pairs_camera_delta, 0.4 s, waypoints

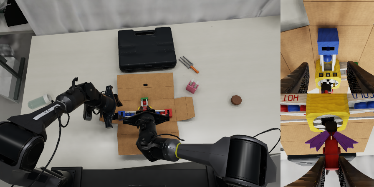R 17 63 789, -5 -42 91, -100 6 -3, 16. L -86 72 824, 44 34 83, -6 -91 40, 48. Camera 868, -2 -39 -92

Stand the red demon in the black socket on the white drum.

R: position x=+4 y=-3 z=+0 rotation rx=+1.6 ry=+1.2 rz=+0.2 grip=-16 | L: position x=+0 y=+0 z=+0 grip=+1
